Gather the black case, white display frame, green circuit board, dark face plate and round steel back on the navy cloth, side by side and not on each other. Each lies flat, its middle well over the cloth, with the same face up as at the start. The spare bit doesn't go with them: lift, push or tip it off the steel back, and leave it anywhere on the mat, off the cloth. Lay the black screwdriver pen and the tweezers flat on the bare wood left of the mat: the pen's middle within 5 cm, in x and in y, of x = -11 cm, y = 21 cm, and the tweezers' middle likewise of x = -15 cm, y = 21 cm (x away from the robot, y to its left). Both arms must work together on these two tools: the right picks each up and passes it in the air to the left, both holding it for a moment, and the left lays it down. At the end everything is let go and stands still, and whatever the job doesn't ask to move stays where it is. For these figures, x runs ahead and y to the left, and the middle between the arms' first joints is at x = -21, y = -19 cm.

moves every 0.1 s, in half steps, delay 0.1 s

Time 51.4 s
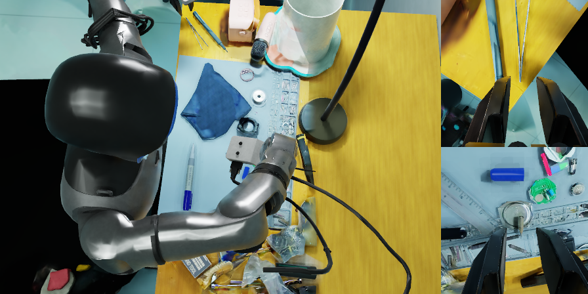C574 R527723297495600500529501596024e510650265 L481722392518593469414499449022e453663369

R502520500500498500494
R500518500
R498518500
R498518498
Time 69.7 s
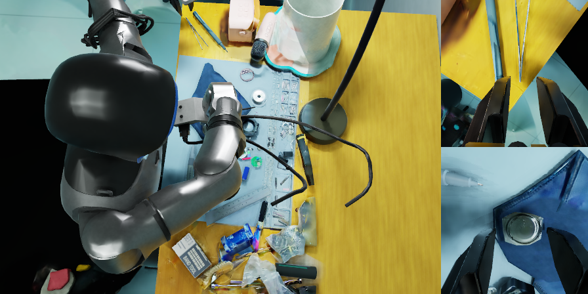C574 R496727323483599498489500599044e501659283 L481722392518593469414499449022e453663369

R498468500500500500490
R496456502500500502490
R494466502500500504494
R492484502
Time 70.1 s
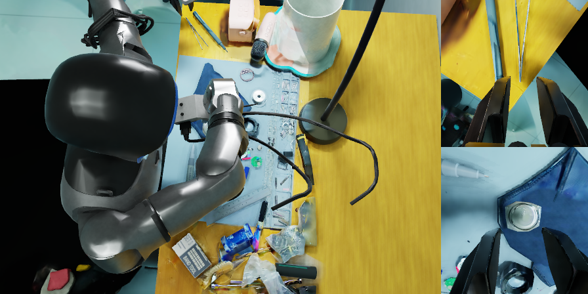C574 R497722322485599497489501599035e502656283 L481722392518593469414499449022e453663369

R494496502
R496496502
R496496502
R496496502
hold
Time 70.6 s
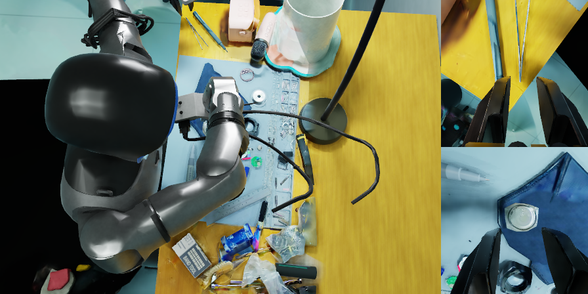C574 R496721323484599498489501599035e502655283 L481722392518593469414499449022e453663369

hold
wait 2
R508500498500510502500e504498494
R528500487504534508500e515496475
R555504470506566512500e528494451
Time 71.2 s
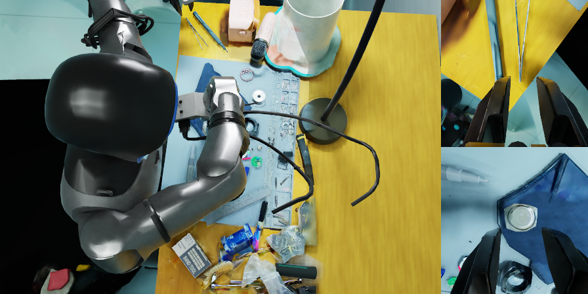C574 R497720322482598499493500600035e503655281 L481722392518593469414499449022e453663369

R574510449505590516500e536496433
R574516435501598518500e531498427
R564518430498588514500e522498433
R542516444496562510500e512498454
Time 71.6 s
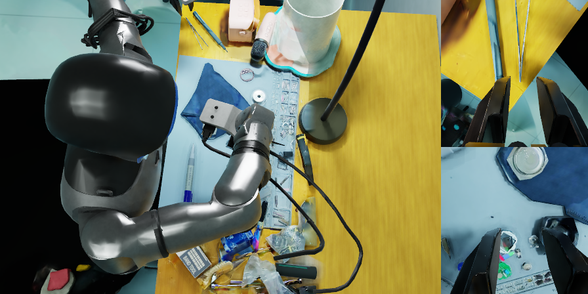C574 R510721313477596514545498589035e508654270 L481722392518593469414499449022e453663369

R515512471496530504500e505500480
R502508490498510502500
R500504496
hold
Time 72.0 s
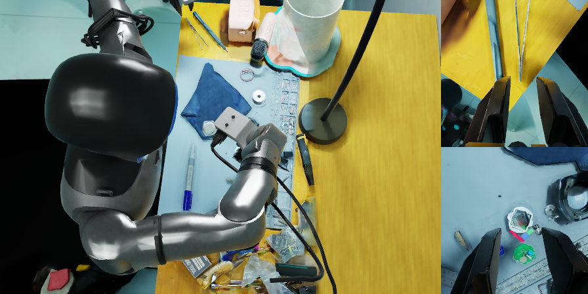C574 R514722308477596517561501579035e510653265 L481722392518593469414499449022e453663369

hold
hold
R500508500
R500514502
R502522504
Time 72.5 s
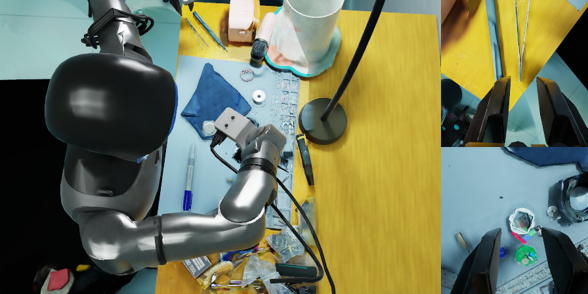C574 R513723308476596517562501579035e510654265 L481722392518593469414499449022e453663369

R504524504
R504520504
R504516502
R502518502
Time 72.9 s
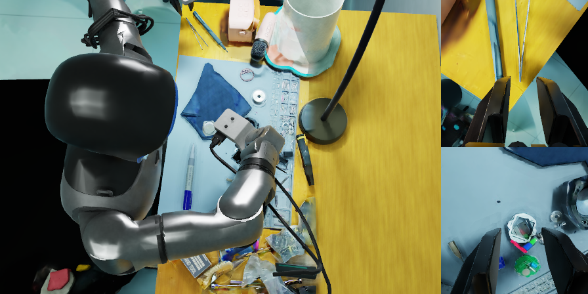C574 R513727309476595517562502578035e509657266 L481722392518593469414499449022e453663369

R502516502
R502512502
R504506500
R502504500
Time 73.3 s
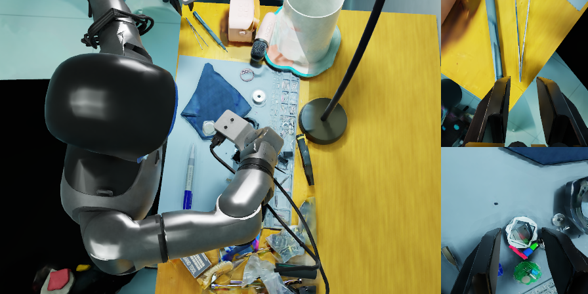C574 R513729309476596517562502578035e509659267 L481722392518593469414499449022e453663369

hold
hold
hold
hold
hold
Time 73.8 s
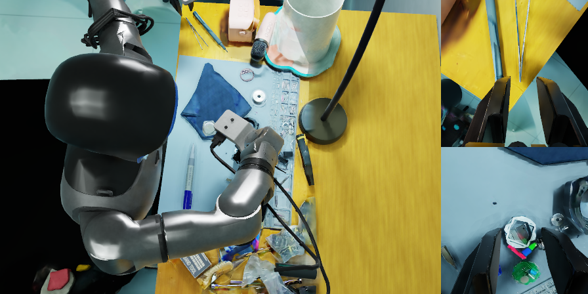C574 R513729309476596517562501579034e509659267 L481722392518593469414499449022e453663369

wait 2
R500502498498500498479
R500502498498500498479
R498502496498498500489
R498502496498498500489
